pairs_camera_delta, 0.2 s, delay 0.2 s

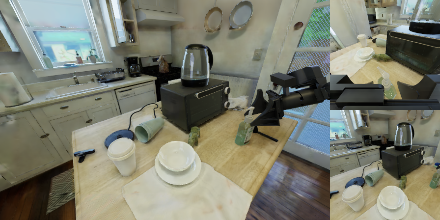R 347 38 478, -87 26 41, 28 -44 86, 74. Camera 398, -7 -89 -46

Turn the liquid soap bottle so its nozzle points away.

position x=-5 y=-5 z=+3 rotation rx=+0.4 ry=+1.6 rz=+0.3
